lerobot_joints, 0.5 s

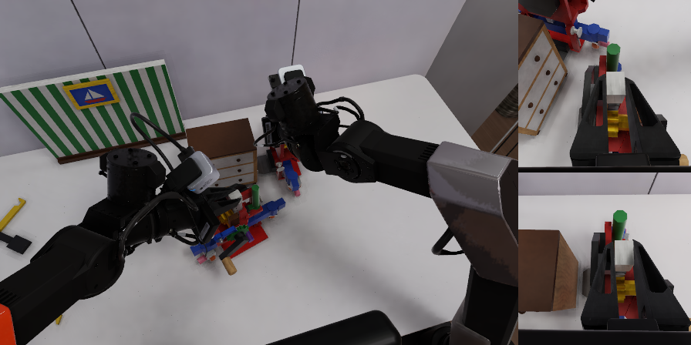R joints 33 113 -88 11 -29 18, 465 -130 172, 85 -3 -53, -3 -100 1, 14. L joints -37 102 -68 -1 -30 21, 317 1 169, 27 -83 -49, -95 -31 0, 14. Camera 58 25 663, 51 -13 -85, -26 -97 0
{"right_j1.pos": 33.1, "right_j2.pos": 113.0, "right_j3.pos": -88.1, "right_j4.pos": 11.1, "right_j5.pos": -29.3, "right_j6.pos": 18.3, "right_grip.pos": 15, "left_j1.pos": -36.7, "left_j2.pos": 101.6, "left_j3.pos": -68.0, "left_j4.pos": -1.3, "left_j5.pos": -29.9, "left_j6.pos": 21.3, "left_grip.pos": 15}

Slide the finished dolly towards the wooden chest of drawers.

{"right_j1.pos": 33.0, "right_j2.pos": 112.6, "right_j3.pos": -88.1, "right_j4.pos": 10.4, "right_j5.pos": -29.6, "right_j6.pos": 18.3, "right_grip.pos": 0, "left_j1.pos": -37.1, "left_j2.pos": 101.7, "left_j3.pos": -68.5, "left_j4.pos": -0.2, "left_j5.pos": -29.5, "left_j6.pos": 20.9, "left_grip.pos": 0}
